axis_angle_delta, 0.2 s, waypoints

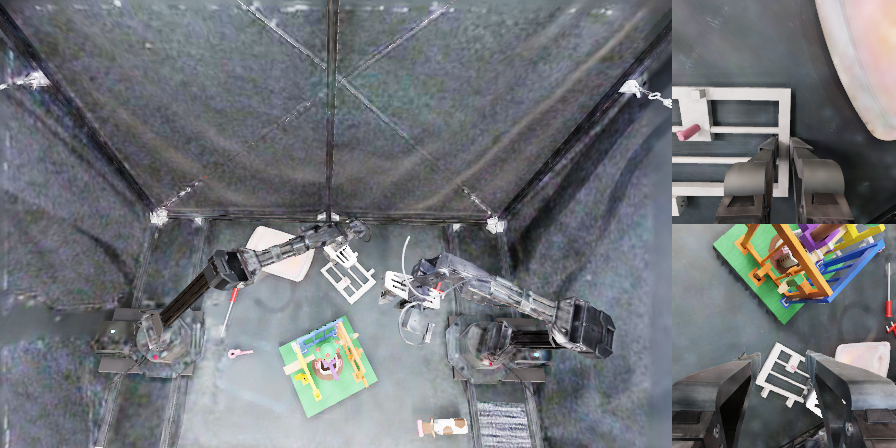R 62 -157 275, -16 42 -89, 24 89 38, 35. L 273 -20 13, -1 1 -100, 72 69 0, 10. Camera -197 -1 1249, 44 -2 -90, 2 -100 3

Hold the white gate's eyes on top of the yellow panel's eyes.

right position: 0.1 0.0 0.9; rotation: -0.26 -0.90 -0.35 1.6; gripper: 3.5
left position: 0.1 -0.2 1.4; rotation: -0.65 -0.76 0.01 0.5; gripper: 0.0
